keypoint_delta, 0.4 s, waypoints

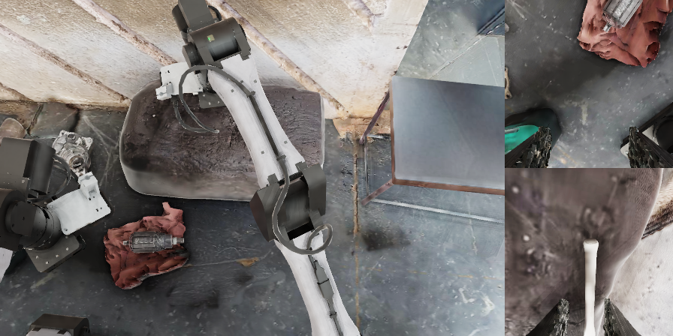R -66 795 535, -4 94 34, -14 -34 93, 25. L -295 759 236, -1 98 19, 58 17 -80, 51. Camera 963, 0 91 42, 100 0 0

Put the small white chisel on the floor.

R500503500498496512502504489 L500500500503501496497500503
